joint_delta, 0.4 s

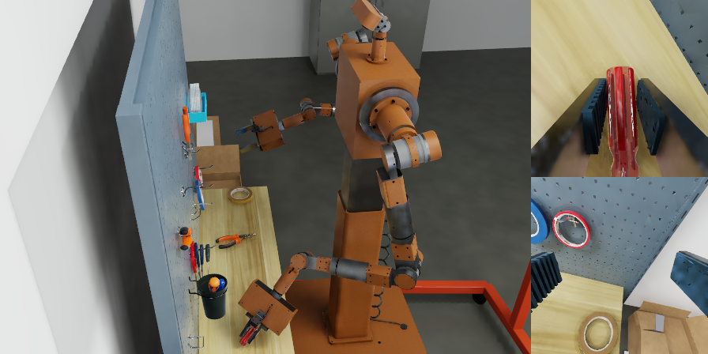R joints 69 -70 -83 -119 14 29 -9, 386 -396 287, 94 0 -35, 10 -96 27, 88. L joints -75 -87 118 -98 37 62 -96, 424 369 45, 56 23 -80, 73 -59 34, 23. Camera 491 1561 1452, -8 -82 -56, -99 10 0

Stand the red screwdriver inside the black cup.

L531491515472538504492477
